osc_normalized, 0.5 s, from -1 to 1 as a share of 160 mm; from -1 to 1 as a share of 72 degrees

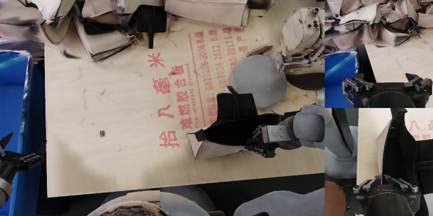R 215 -301 127, 1 34 -94, 100 0 1, 9. L 295 331 162, 76 -24 -60, -30 -95 1, 102. Camera 83 -38 1264, 23 -2 -97, -9 -100 0

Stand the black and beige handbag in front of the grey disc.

[-0.010, -0.012, -0.085, 0.000, 0.000, 0.000, 1.00, 0.000, 0.000, 0.000, 0.000, 0.000, 0.000, -1.00]
